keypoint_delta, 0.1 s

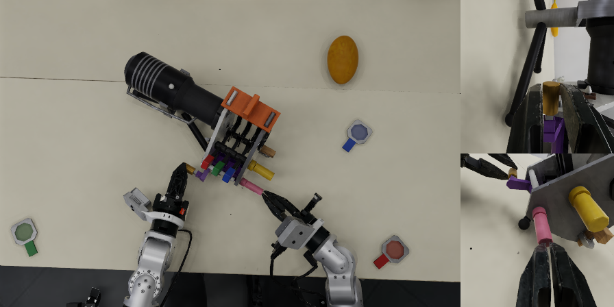R 71 770 114, -72 16 68, 56 -45 70, 0. L -92 774 165, 23 21 95, 11 -98 19, 14. Camera 840, 0 97 25, 100 0 0

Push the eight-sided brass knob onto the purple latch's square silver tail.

R500500500500500500500500500 L505501497501513497503486502
